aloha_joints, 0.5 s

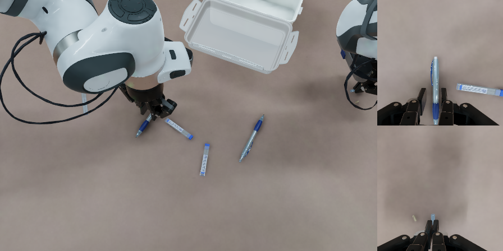R joints 72 33 -54 -135 52 144 -124, 477 -423 18, 0 0 -100, 98 18 0, 5. L joints -29 33 -20 -115 21 145 -33, 403 78 23, 2 1 -100, -50 -86 -2, 26. Camera 0 -3 799, 43 -1 -90, 0 -100 1
[-0.508, 0.584, -0.347, -2.000, 0.365, 2.529, -0.580, 0.30, 1.256, 0.582, -0.941, -2.356, 0.908, 2.506, -2.163, 0.05]

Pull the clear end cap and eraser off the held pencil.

[-0.426, 0.515, -0.453, -1.997, 0.346, 2.440, -0.250, 0.30, 1.256, 0.582, -0.941, -2.356, 0.908, 2.506, -2.163, 0.00]
